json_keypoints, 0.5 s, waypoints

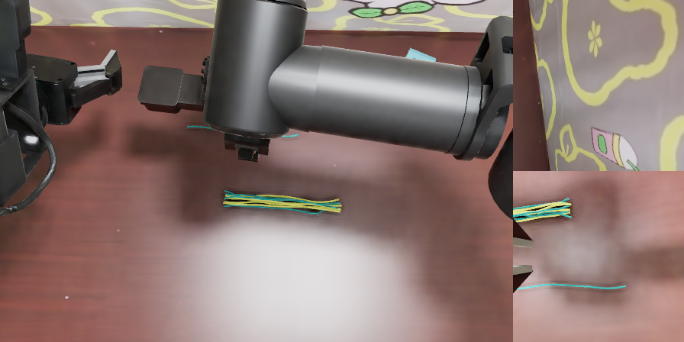R 390 8 85, 0 0 -100, 99 -14 0, 18. L 462 223 218, 81 -12 -58, -15 -99 0, 107. Camera 135 3 842, 27 0 -96, 2 -100 1
{"right": {"points": [390.0, 8.1, 205.2, 371.6, 10.8, 85.2, 408.8, 5.6, 85.3]}, "left": {"points": [365.4, 237.6, 287.8, 452.8, 160.6, 218.3, 471.6, 285.8, 218.4]}}

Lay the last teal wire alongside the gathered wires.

{"right": {"points": [428.9, 16.4, 154.3, 410.1, 19.4, 34.3, 447.7, 14.2, 34.3]}}
